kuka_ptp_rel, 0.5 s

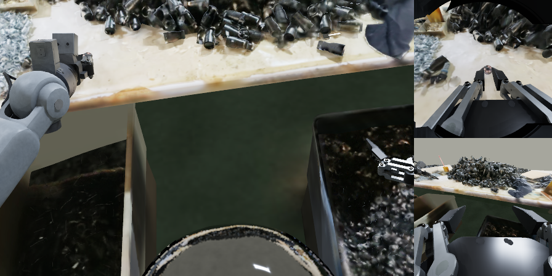R joints -98 62 72 135 37 -34 -27, 418 -319 103, 92 28 -28, 30 -95 1, 98. L joints -4 -41 39 -84 -87 31 -29, 744 266 28, 81 -10 -58, -12 -99 0, 20. Camera 0 0 854, 51 1 -86, -10 -99 -7

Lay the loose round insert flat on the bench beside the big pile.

L: PTP_REL {A1 -0.06, A2 -8.36, A3 1.88, A4 -5.55, A5 -5.23, A6 -1.98, A7 -15.43}
L: GRIP(0.0)
